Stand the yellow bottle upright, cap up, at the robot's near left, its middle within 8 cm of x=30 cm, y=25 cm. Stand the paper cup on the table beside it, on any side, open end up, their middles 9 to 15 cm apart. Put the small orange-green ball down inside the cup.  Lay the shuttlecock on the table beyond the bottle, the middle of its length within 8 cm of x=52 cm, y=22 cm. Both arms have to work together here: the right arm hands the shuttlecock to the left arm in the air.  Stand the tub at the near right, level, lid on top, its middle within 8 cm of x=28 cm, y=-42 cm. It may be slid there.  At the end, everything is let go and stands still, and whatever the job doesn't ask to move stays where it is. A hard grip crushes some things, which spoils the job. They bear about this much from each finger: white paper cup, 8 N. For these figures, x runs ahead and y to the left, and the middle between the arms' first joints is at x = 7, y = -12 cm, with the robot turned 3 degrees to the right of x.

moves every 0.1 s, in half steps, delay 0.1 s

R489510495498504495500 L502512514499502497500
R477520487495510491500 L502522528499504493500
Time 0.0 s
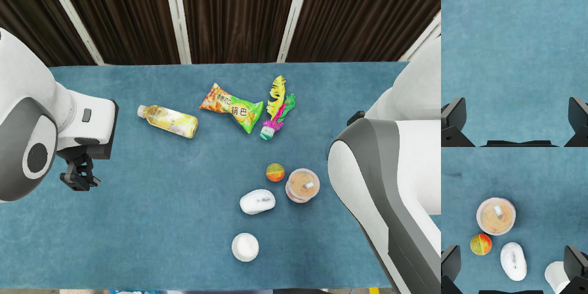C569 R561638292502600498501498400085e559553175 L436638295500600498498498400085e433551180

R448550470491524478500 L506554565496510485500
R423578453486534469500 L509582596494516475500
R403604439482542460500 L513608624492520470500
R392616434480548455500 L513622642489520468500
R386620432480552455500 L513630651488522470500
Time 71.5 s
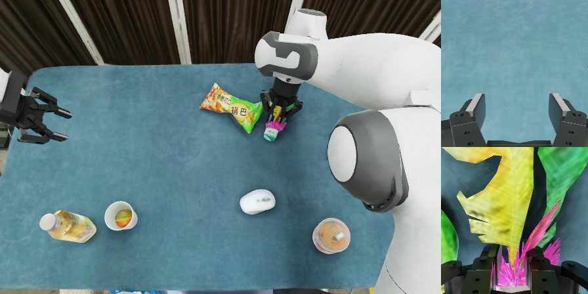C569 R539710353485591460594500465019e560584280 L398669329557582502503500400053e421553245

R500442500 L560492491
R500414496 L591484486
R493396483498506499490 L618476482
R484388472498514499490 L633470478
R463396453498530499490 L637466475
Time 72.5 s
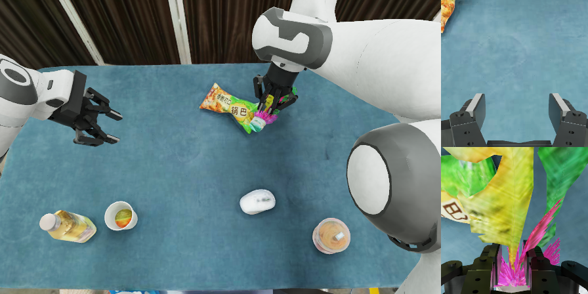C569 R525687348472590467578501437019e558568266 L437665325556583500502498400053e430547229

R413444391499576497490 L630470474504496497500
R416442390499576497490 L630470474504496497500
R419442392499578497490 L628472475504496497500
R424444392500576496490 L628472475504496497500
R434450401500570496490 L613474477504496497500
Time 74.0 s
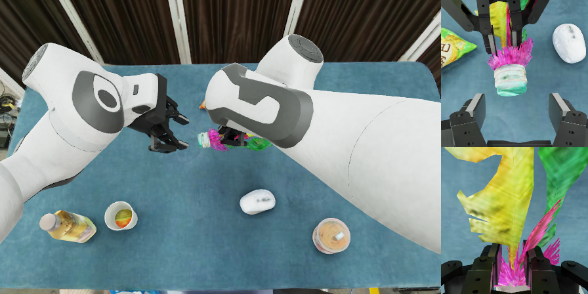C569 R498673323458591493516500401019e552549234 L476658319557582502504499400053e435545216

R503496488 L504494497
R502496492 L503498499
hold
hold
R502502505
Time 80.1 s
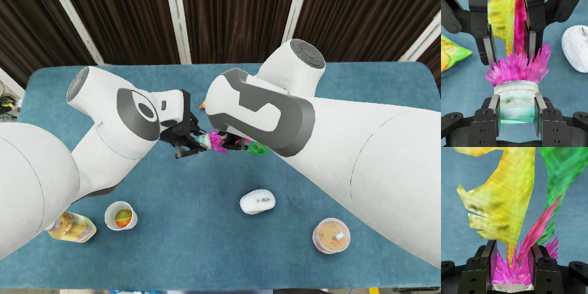C569 R498672321458591494515500401036e552548232 L486672320557582503504501400025e439546228

R505500503500502500534 L504500497
R507500503500502500525 L504500497
R507500503500502500516 L504500495
R507500503500502500508 L504500497
R507500503 L504500497
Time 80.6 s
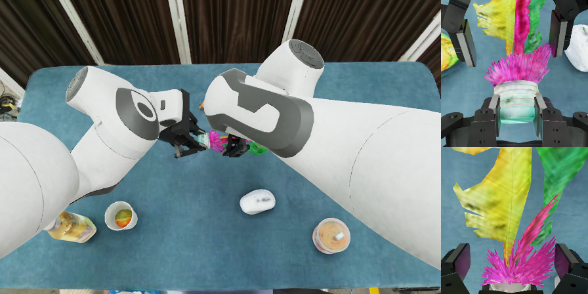C569 R498672321458591494515500401070e552548232 L485672320557582503504501400025e439546228

R505500503 L504500497
L504500497
L504500497
L504500497
L504500497
hold
R506486501 L486500497
R513470502 L468500498
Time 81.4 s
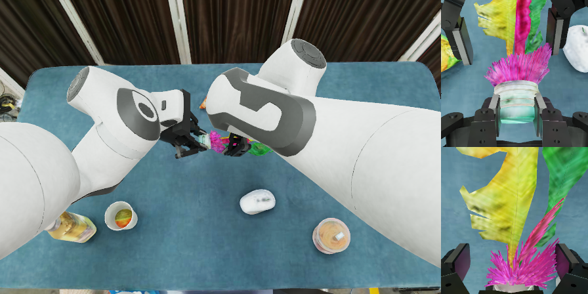C569 R498672322458591494514500401070e552548231 L486672320557582502503501400025e439546228

R525444503 L432502498
R536422504 L397504497
R542400505 L360512494
R542386505 L336518494
R536382500 L325522493
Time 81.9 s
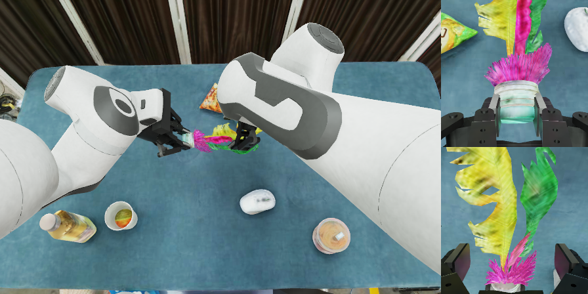C569 R504660323458590494514500401070e554546225 L469673321557582503504501400025e436546229

R530380497 L323526494
R521404494 L325528495
R516428494 L326528502
R509462495 L327530507
R505484498 L326530511
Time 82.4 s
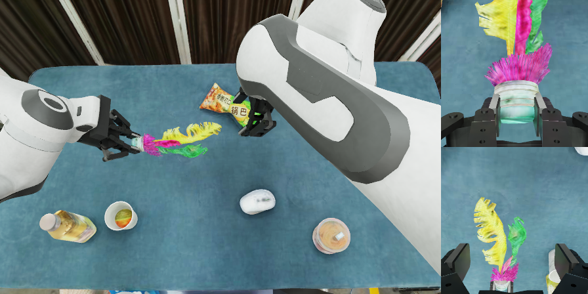C569 R508643322457590495514501401070e555545215 L435678320557582504505502400025e429548234

R503498499 L328534510
L330538511
L342548510496504498490
L353556509496504498490
L374572508496506500490
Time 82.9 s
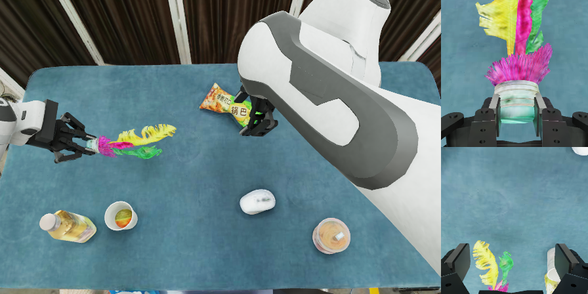C569 R508642322458590495514501401070e555545214 L408684321557582505506502400025e422552245

R500500504 L389584504496506500490
R500498504 L405592503496506498490
R499500506 L417598502496504498490
R500500504 L436588504
L452578508
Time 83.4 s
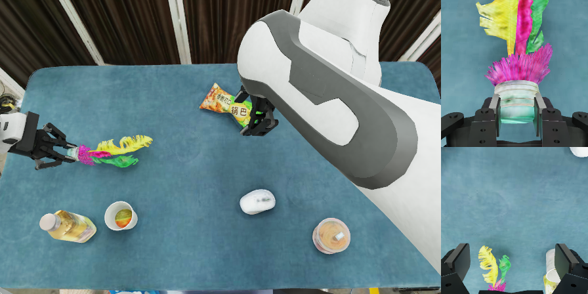C569 R508642322458591494514500401070e555545214 L388701320556583502504499400025e414563259

L472558513
L484544514
L490524515
L493510514
L492502512
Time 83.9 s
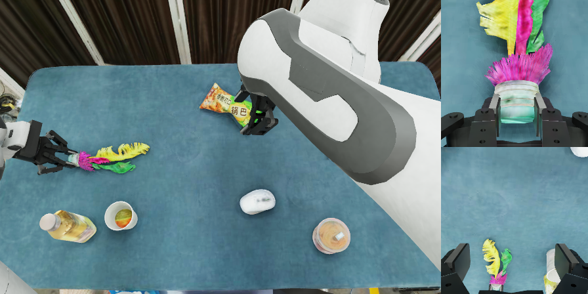C569 R508642322458591494514500401070e555545215 L385710321556583500503498400024e410570266

L493500510
L494500508
L495500506
L496500505
hold
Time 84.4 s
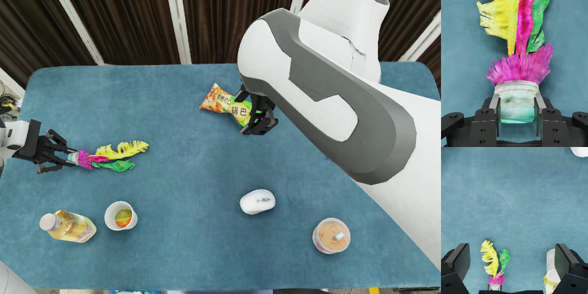C569 R508642322458591494514500401070e555545215 L384710322557582502504500400024e410570266

hold
hold
hold
hold
L501500498500500500529
L501500498500500500529
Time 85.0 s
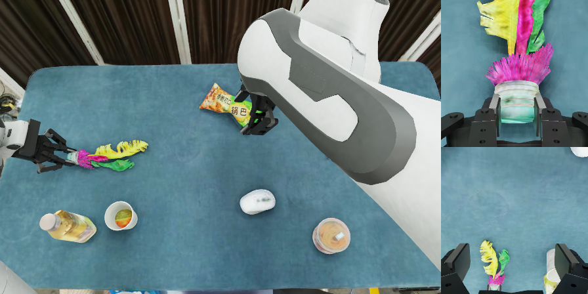C569 R508642322458591494514500401070e555545215 L384710322557582502504500400024e409570266

L501500498500500500529
L501500498500500500521
L501500498500500500512
hold
hold
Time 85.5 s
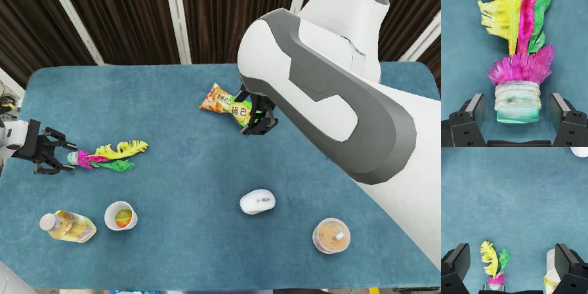C569 R508642322458591494514500401070e555545215 L384710322557582502504500400054e409570266

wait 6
L492486498
L481472498
L472434498
L466398497
L482354496
L500326496
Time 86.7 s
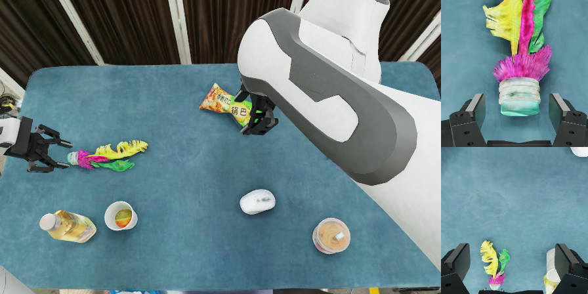C569 R508642322458591494514500401070e555545215 L381703323558582503503502400054e410568264

L517326493
L526340488495498502500
L527382482492498503500
L524420478492498503500
L518458477492498503500
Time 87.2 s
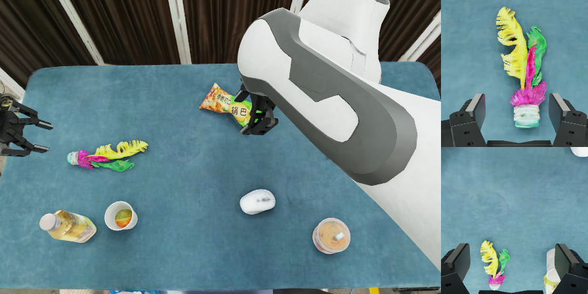C569 R508642322458591494514500401070e555545215 L383674325558581505503504400054e414557250

L510482478492498503500
L506494478489498504500
L505496480489498504500
L503494484491500505500
L503492486491500505500
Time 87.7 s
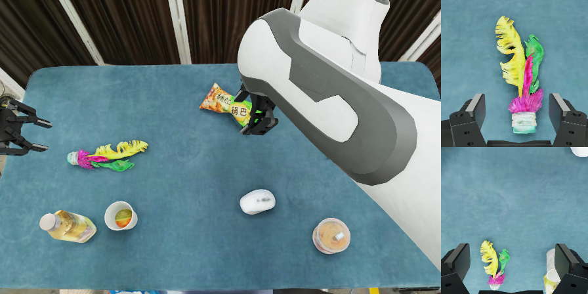C569 R508642322458591494514500401070e555545215 L384673323558581504503503400054e415555248

L502490487494500504500
L503490490
L501494494
L500498496
hold
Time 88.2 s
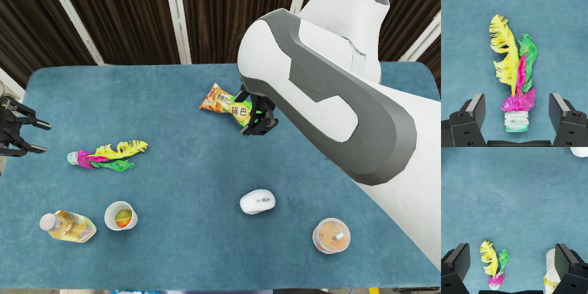C569 R508642322458591494514500401070e555545215 L384672322557582502503500400054e416554247

hold
hold
hold
hold
hold
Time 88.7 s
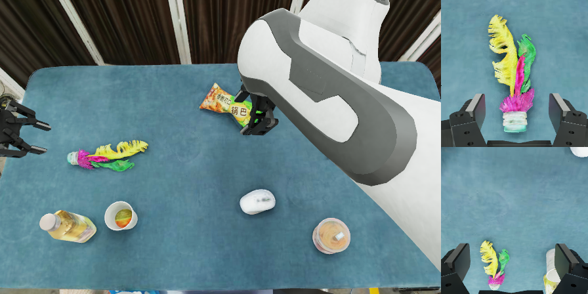C569 R508642322458591494514500401070e555545215 L384672322557582502503500400054e416554246

hold
hold
hold
hold
hold
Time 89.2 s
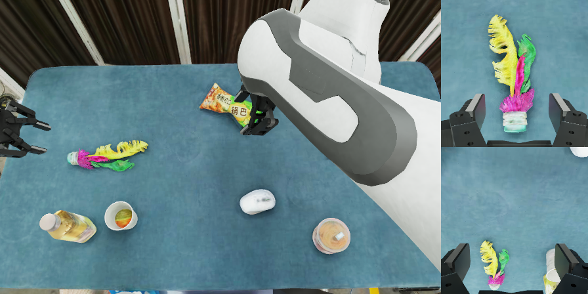C569 R508642322458591494514500401070e555545215 L384672322557582502503500400054e416554246

hold
hold
hold
hold
hold
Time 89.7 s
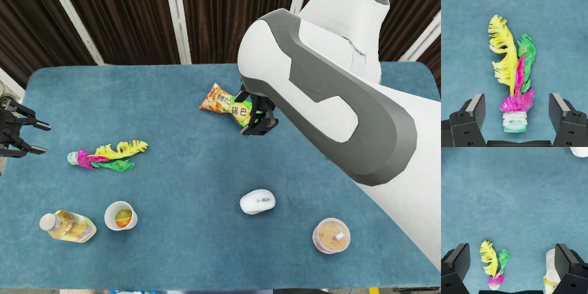C569 R508642322458591494514500401070e555545215 L384672322557582502503500400054e416554246

done
